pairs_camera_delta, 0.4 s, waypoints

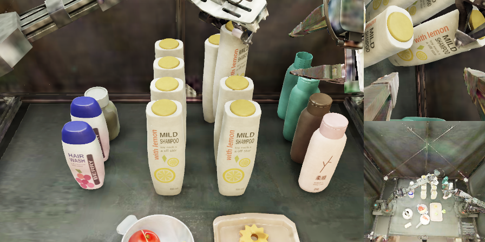R 180 -105 549, -69 5 72, 1 -100 8, 52. L 101 -161 647, 43 28 86, -70 -50 51, 37. Camera 577, -1 -75 -66

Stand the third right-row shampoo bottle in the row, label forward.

R: position x=-8 y=-2 z=-6 rotation rx=+6.1 ry=-0.7 rz=-1.7 grip=+1 | L: position x=-9 y=-46 z=-68 rotation rx=+7.2 ry=+7.4 rz=+2.9 grip=-37
